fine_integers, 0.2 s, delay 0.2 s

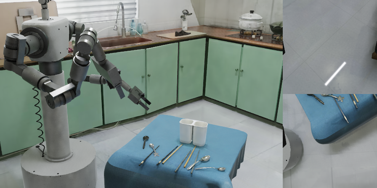R 540 -490 425, 24 40 -89, 65 -74 -16, 94. L 565 427 -18, 75 2 -66, -1 -100 -4, 94. Base. Camera 876 -1886 930, -15 93 -34, 99 16 0
54027,-48966,42451,-26270,-9303,-5241,9400,56470,42723,-1770,-28340,326,-12820,9381,0,0,0

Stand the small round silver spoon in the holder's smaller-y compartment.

54043,-48967,42466,-26272,-9307,-5249,9400,56478,42722,-1767,-28338,336,-12817,9381,1765,-866,353
